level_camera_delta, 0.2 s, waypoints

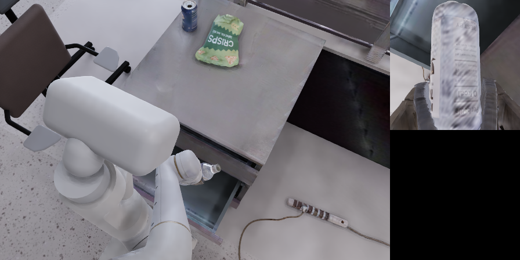R 12 1107 338, 22 94 24, -17 -20 96, 63. Camera 970, 0 91 42, 100 0 0

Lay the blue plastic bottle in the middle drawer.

R495526500498504504489
